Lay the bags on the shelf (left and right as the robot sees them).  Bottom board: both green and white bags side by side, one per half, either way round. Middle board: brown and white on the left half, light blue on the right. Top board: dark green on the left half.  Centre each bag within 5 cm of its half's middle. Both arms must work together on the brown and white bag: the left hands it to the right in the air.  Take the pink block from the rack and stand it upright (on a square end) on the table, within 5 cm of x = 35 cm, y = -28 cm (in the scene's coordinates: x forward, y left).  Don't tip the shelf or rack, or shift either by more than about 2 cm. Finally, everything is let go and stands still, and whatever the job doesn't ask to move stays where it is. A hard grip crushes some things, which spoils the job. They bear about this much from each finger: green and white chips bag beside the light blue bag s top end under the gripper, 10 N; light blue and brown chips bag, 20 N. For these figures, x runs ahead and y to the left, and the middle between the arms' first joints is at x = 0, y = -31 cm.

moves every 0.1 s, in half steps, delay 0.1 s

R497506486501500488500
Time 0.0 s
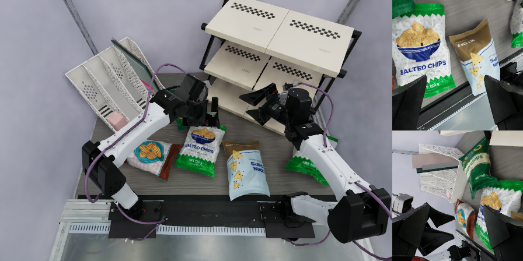C561 R541661371447533578540591489086 L508673353552579533585456472087

R493512472502500479500
R489518452504498464500
R489516440508496455500
R495520433508496446500
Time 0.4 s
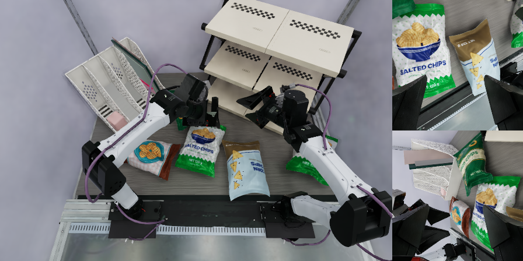C561 R539663367448537577548587490086 L508673353552579533585456472087

R502528434508498442500
R505534432506496438500
R511532434508496437500
R515528434508494437500
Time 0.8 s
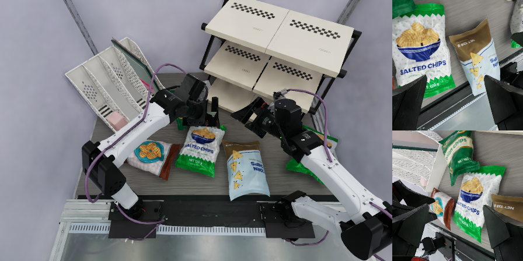C561 R535668353454549575570571496086 L508673353552579533585456472087

R516524435510494436500
R520520438511492438500
R521514440514490439500
R524506442515490443500
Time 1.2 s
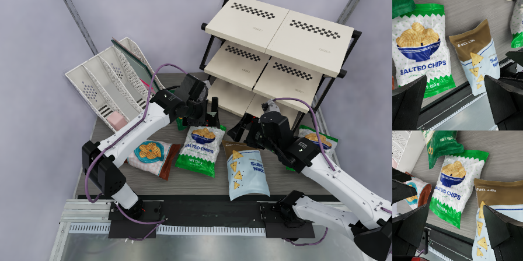C561 R534674343462558571586552504086 L508673353552579533585456472087

R524500442516488444500
R525498444517486446500
R526500446517486446500
R527500448518484448500
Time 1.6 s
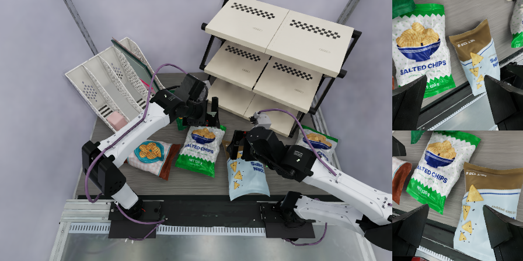C561 R533679331468565569595528517086 L508673353552579533585456472087

R527500448518482448500
R527504452520482447500
R527506452520480447500
R528506454522480451500
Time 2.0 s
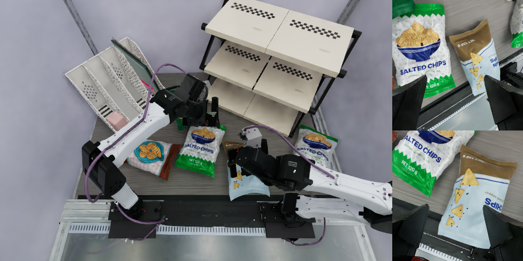C561 R534682320473568568594504533086 L508673353552579533585456472087

R526502455521480453500
R525500458523480457500
R525500460524480459500
R525500460525478460500
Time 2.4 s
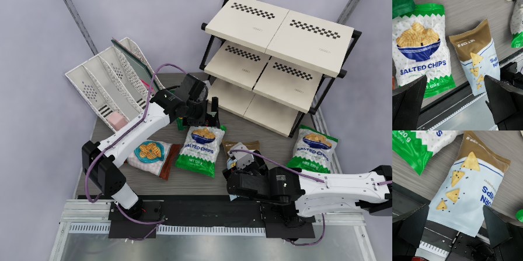C561 R536687308478570568583477551086 L508673353552579533585456472087

R524498463525478462500
R523498466527478461500
R524500468530476462500
R523500470531476464500
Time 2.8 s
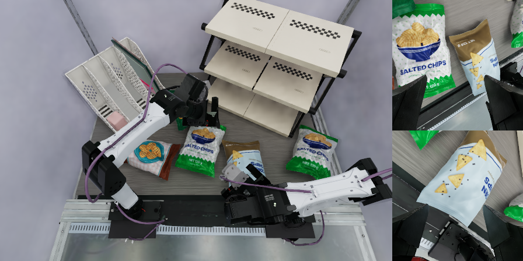C561 R537691300480570569569460560086 L508673353552579533585456472087

R522498473532476466500
R525500478535476464500
R525504483537476463500
R527504486539474462500
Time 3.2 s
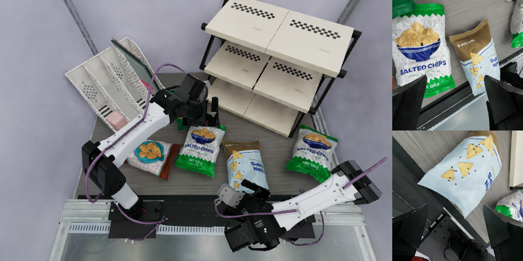C561 R539695292482566573550443565086 L508673353552579533585456472087

R529506492542474463500
R531504495543476462500
R530504498545476461500
R529502503546480463500
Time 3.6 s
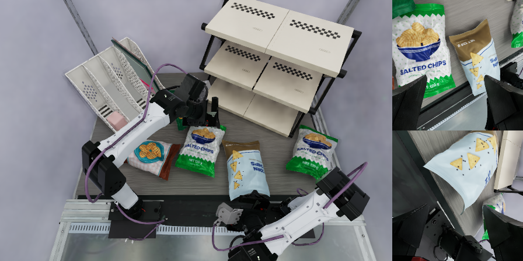C561 R543700287484559579529427561086 L508673353552579533585456472087

R528498506547480465500
R522490511539486475500
R519486515538488478500
R516482519536490482500
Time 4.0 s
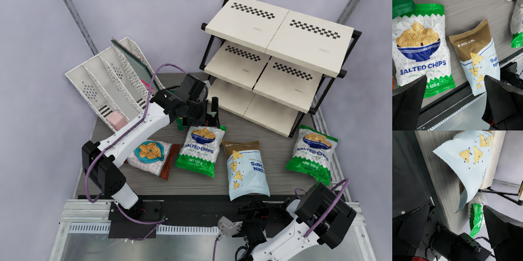C561 R546705285486548586511414550086 L508673353552579533585456472087

R515482520537490481500
R511482521536490482500
R507480523533492485500
R507480526531492486500
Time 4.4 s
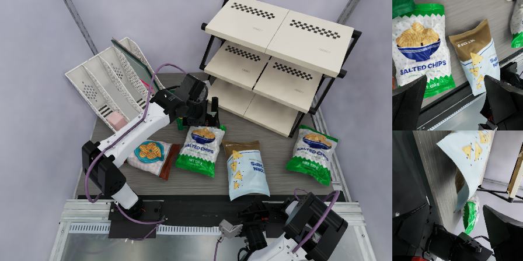C561 R549707286488541590504409542086 L508673353552579533585456472087

R505478522529492487500
R501474520524492490500
R498472514519492493500
R497470513515492494500
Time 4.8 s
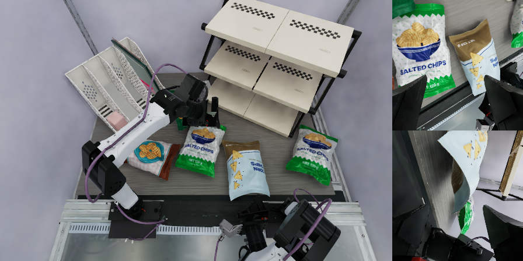C561 R550708288489535593501406535086 L508673353552579533585456472087

R497470511515492494500
R497470511515494494500
R497470511515494494500
R497470511515494494500
R497470511515492494500
R497470511515492494500
R498472510514494493500
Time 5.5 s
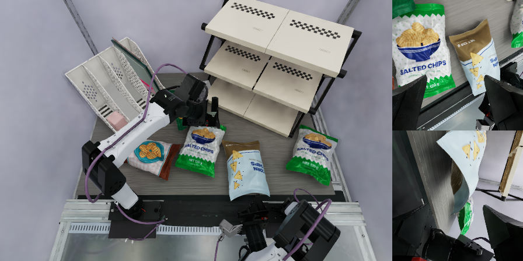C561 R549708288488534593501406534086 L508673353552579533585456472087

R500472509512494494500
R500472509512496492500
R500474509512496492500
R500474509512496492500
R500474509512496492500
R502474508512496492500
R502474508512496492500
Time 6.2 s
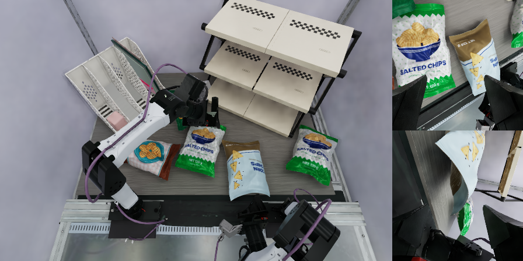C561 R549708289488533593501406534086 L508673353552579533585456472087

R502476508511496495500
R501478506511496495500
R501480506509496495500
R501482506509496495500
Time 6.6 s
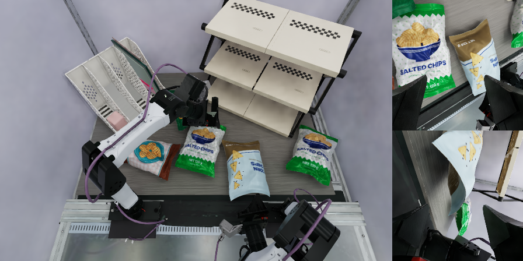C561 R549707289488532594500405533086 L508673353552579533585456472087

R501482506508496494500
R501482506508496494500
R501482506508498494500
R501482506508498494500
R501482506508498494500
R503482505508498494500
R503482505508496494500
R502484504507498496500
R500488504507498496500
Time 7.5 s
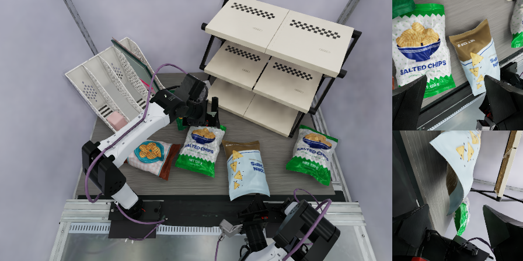C561 R549706289487531594499405531086 L508673353552579533585456472087

R500488504505498497500
R500488504505498497500
R502490504
R502490504
R502490504
R502490504
R502490504
R502490504
R501492502
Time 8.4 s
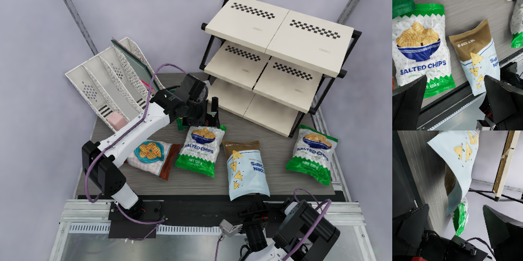C561 R549705289487530595498405530086 L508673353552579533585456472087

R501494502
hold
hold
hold
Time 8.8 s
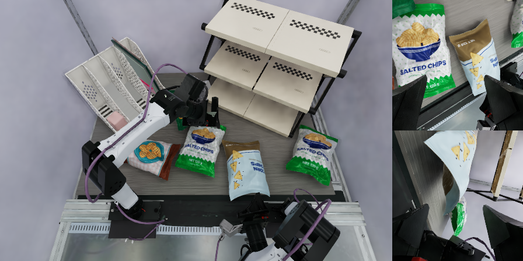C561 R549705290487529595498404529086 L508673353552579533585456472087

hold
R497514520
R493524535
R491528536
R486532534
R482532527493494504500
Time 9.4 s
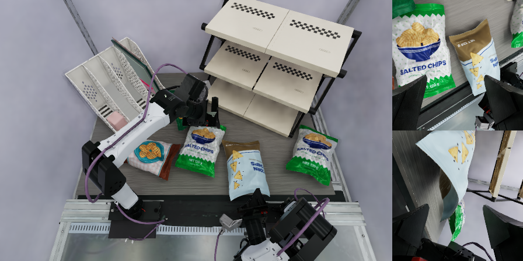C561 R550706295489527596497404527086 L508673353552579533585456472087

R482530527495494503500
R485528523494496505500
R481524516492496506500
R482522514492496506500
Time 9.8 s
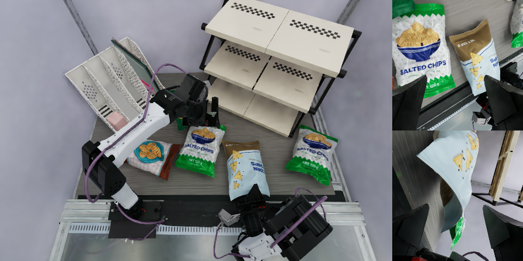C561 R549708299488527596495404526086 L508673353552579533585456472087

R484518513492496506500
R485518514493498508500
R485516514495498507500
R485514510495498507500
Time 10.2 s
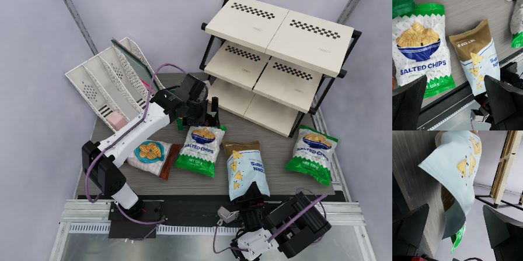C561 R549710302488527595495404527086 L508673353552579533585456472087

R487512505495496507500
R487510500495496507500
R488508499493498508500
R487508497493498508500
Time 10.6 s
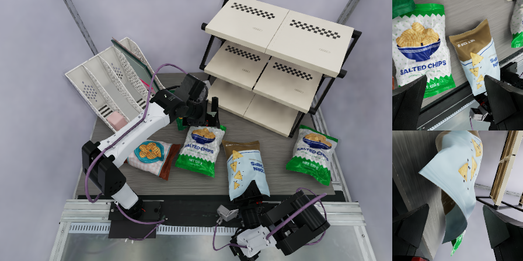C561 R549711303488527595494404527086 L508673353552579533585456472087

R487508497494498510500
R490508498496498509500
R490508498495500507500
R490508498495500507500
R490508498495500507500
R490508498495500507500
R490508498495500507500
R490508498495500507500
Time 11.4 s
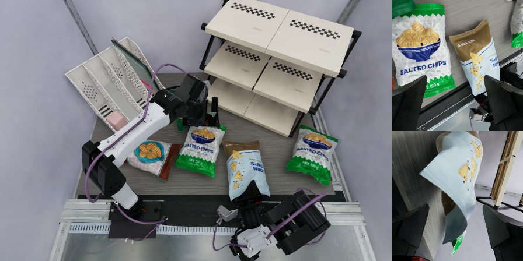C561 R548711303487528595494404527086 L508673353552579533585456472087

R490506498495500507500
R492504497496498506500
R495502498
R496500497
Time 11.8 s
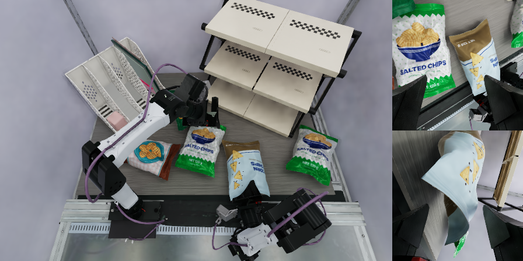C561 R547712303487529595497404529086 L508673353552579533585456472087

hold
hold
R496502509
R496504518
R494504523
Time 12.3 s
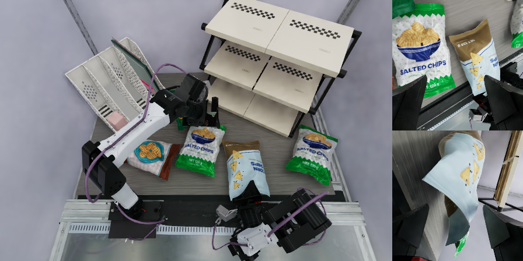C561 R547712304486529595497404529086 L508673353552579533585456472087

R495504516
R491504514
R491504514
R493504517
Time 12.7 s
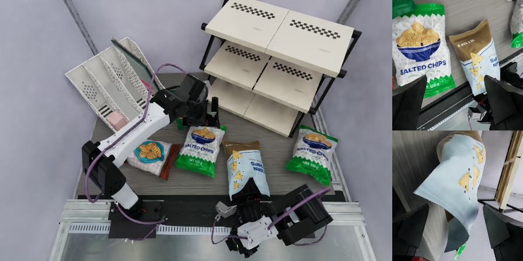C561 R547713306487529595497404529086 L508673353552579533585456472087

R491504518
R489504514
R491502509
R493502504
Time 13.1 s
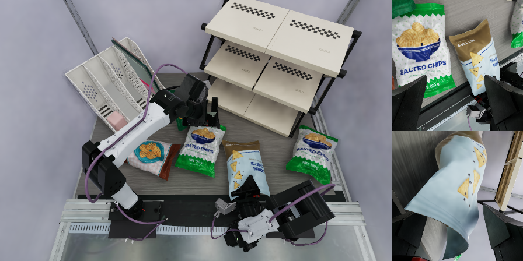C561 R547713309487530595497405530086 L508673353552579533585456472087

R494500501501498502493
R496500502501498502493
R496498502501498502486
R496498502501498502486
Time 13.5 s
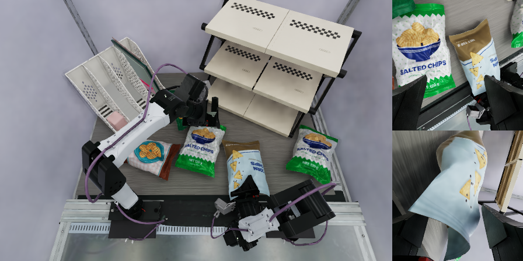C561 R546713309487530594497405530080 L508673353552579533585456472087

R496498502501498502486
R496500502501498502486
R498500501501498502486
R498498501501500502493
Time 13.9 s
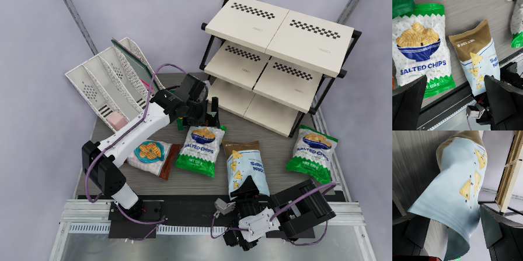C561 R546713309486530594497405530075 L508673353552579533585456472087

R498498501501500502493
R498498501501500502493
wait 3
R498472501
R498444501
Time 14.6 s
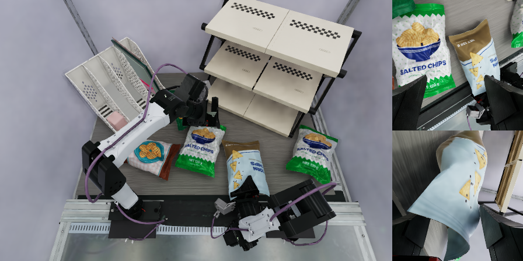C561 R546713309486530594497405530075 L508673353552579533585456472087

R498410501
R499386503
R499368512504500491490
R504356521508502485490
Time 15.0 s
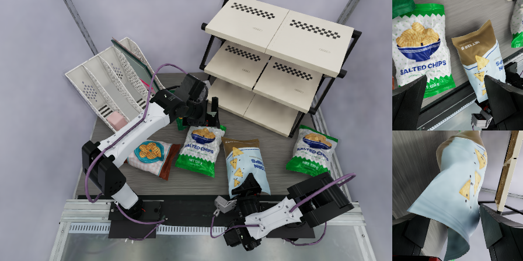C561 R544701308484532593505406533075 L508673353552579533585456472087

R506348533508502480490
R504344538510500475490
R505344545510498472490
R502344548514496470490
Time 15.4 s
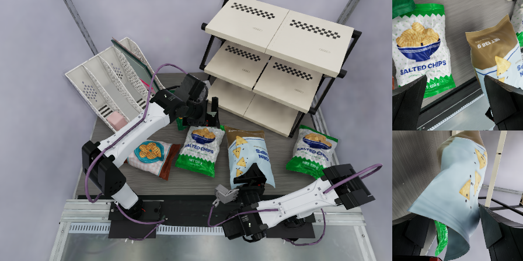C561 R545681313490535593507407536074 L508673353552579533585456472087

R503354550516494469490
R503364550516494469490
R505382549517496471490
R504396547514498475490
